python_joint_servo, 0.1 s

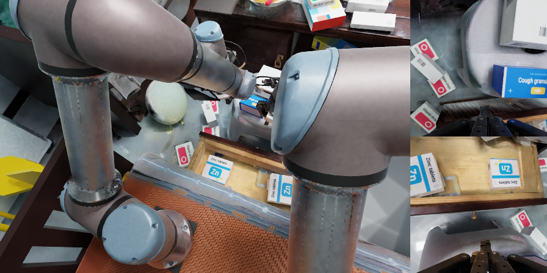R joints 107 -46 108 -151 -74 23, 491 114 332, -9 26 -96, 12 96 25, 0. L joints 82 -54 115 -147 -98 178, 520 272 358, -12 -13 -98, -7 -99 14, 1. Camera 66 -2 1217, 30 32 -90, 38 -91 -19
right.servo_j([1.863, -0.796, 1.880, -2.634, -1.291, 0.406])
right.gripper.move(0.000)
left.servo_j([1.432, -0.934, 2.014, -2.559, -1.718, 3.099])
left.gripper.move(0.001)

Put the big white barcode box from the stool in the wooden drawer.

right.servo_j([1.773, -0.809, 1.704, -2.484, -1.283, 0.365])
left.servo_j([1.403, -0.880, 1.766, -2.405, -1.670, 3.122])
left.gripper.move(0.000)
